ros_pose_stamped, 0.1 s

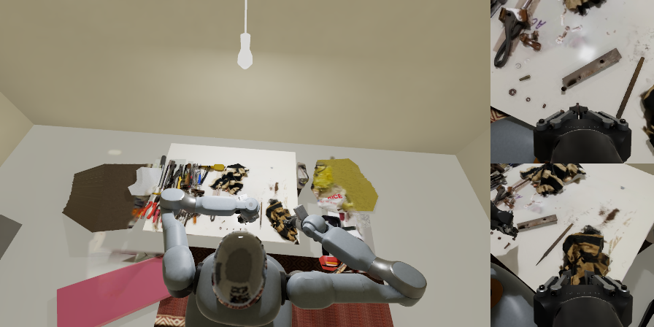R 376 -210 135, 40 30 -87, 59 -81 0, 24. L 375 7 50, 13 6 -99, 41 -91 -1, 4. Camera -120 -14 1376, 56 3 -83, 8 -100 1
right_pose: {position: {x: 0.3765, y: -0.2097, z: 0.1350}, orientation: {x: -0.918, y: -0.301, z: -0.244, w: 0.082}}
right_gripper: {position: 0.0240}
left_pose: {position: {x: 0.3754, y: 0.0075, z: 0.0504}, orientation: {x: -0.975, y: -0.209, z: -0.069, w: 0.018}}
left_gripper: {position: 0.0041}

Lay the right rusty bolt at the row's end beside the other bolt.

right_pose: {position: {x: 0.3765, y: -0.2095, z: 0.1352}, orientation: {x: -0.918, y: -0.301, z: -0.243, w: 0.082}}
right_gripper: {position: 0.0244}
left_pose: {position: {x: 0.3551, y: -0.0028, z: 0.0479}, orientation: {x: -0.981, y: -0.183, z: -0.068, w: 0.013}}
left_gripper: {position: 0.0000}
